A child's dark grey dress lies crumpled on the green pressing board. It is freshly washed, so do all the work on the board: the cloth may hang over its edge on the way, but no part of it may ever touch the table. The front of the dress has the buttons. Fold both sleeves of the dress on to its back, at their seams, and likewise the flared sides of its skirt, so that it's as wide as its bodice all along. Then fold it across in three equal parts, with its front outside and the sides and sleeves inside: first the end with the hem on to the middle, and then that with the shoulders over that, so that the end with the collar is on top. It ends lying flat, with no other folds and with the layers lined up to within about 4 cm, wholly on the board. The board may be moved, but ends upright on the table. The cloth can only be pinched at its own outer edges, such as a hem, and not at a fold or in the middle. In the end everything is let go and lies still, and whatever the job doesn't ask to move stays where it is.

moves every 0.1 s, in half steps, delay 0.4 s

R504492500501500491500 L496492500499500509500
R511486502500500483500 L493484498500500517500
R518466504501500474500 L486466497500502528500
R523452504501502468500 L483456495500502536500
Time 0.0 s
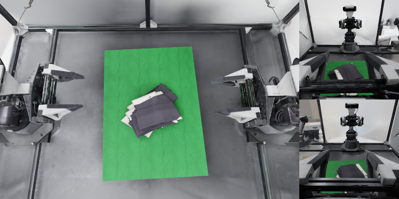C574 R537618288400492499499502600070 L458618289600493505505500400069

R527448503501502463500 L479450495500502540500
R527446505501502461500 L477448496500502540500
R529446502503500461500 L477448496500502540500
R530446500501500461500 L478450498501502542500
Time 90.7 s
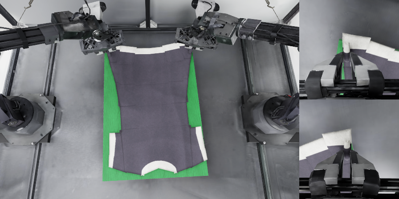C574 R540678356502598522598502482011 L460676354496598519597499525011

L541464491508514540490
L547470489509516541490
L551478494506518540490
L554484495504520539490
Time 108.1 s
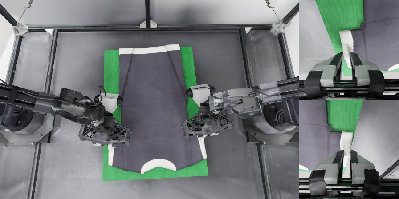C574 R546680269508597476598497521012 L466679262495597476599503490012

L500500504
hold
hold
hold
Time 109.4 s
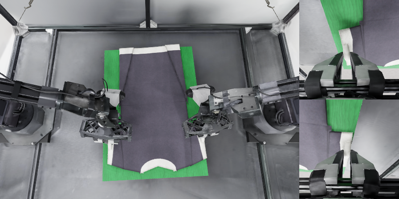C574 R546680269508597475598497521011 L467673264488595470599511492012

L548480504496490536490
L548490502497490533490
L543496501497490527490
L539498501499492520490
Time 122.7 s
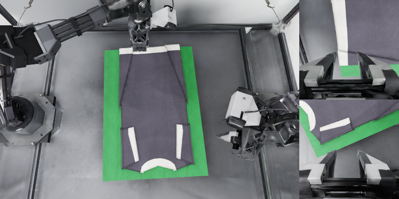C574 R550646273455588514535503594042 L489668353498600501504501400041

R501506497512476515500 L501510508
R499508496510482509500 L499502509
R497510497510482509500 L501498508
R498510501510480511500 L500498506
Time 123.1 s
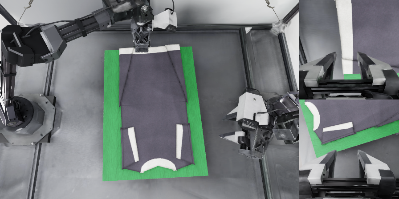C574 R551645273444582510523504597042 L491675356499600501503501400041

R499508498509478514500 L501502508
R499508498509480514500 L500502506
R499508496510480511500 L501500508
R498510494511484507500 L500496506
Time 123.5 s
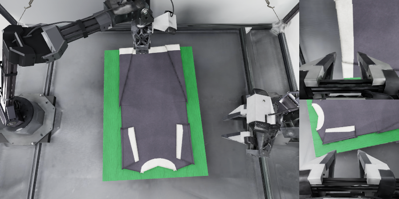C574 R551644273438578507515503599042 L491677356499600501504501400041

R496512495509490501500 L500490506
R494512496506494500500 L502488506
R495514498506496498500 L503486508
R495514498508496497500 L503484508
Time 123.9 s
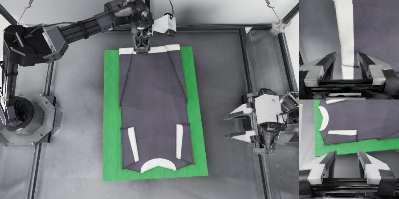C574 R552643273431572502505502600042 L491680356499600501504501400041

R495514498508498497500 L501486508
R496510500506498498500 L502486506
R497508499 L503488503
R497504499 L503488501
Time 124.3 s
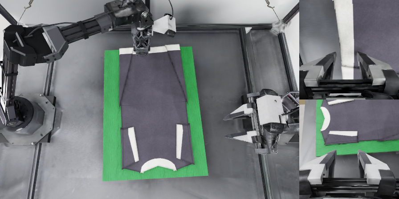C574 R552643273430572501503502600042 L491680356499600501504501400041

L503488501
L503488501
L502492499
L501494502
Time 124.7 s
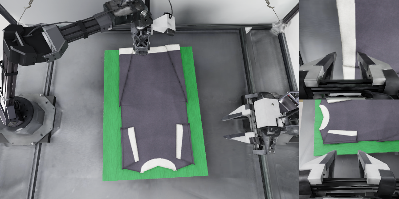C574 R551645273431572502502499600042 L491680356500600501504501400041

hold
hold
hold
L501504504
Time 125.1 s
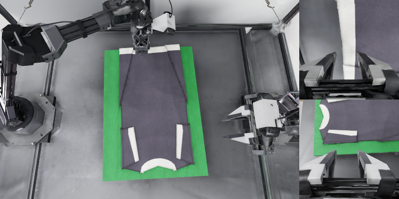C574 R551645273431572502502499600042 L491679356501600501504501400041

L500508504
L500512504
L500510504
L498510501
L498510501
L500510500
L498510501
L498510501
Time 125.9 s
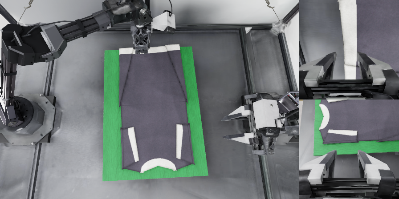C574 R551645273431572502502499600042 L491679357502600502504502400041

L498508501
L500508500
L499510498
L499506498
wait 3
L499502498501500502460
L499502498501500502460
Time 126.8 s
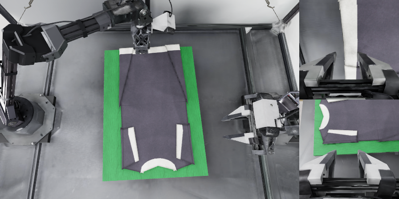C574 R551645273431572502502499600042 L491679357501600502504502400041

L499502498501500502472
L499500498500500500489
L500500500500500500489
L499502498500500500489
hold
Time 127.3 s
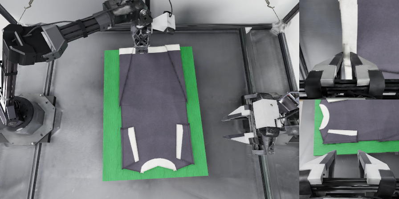C574 R551645273431572502502499600042 L491680358501600502504502400012

L499478498503500501490
L500456496504500500490
L503418486513500501490
L510386475521500499490
L514368457529502498490
L516368445535502496490
L514380433535502498490
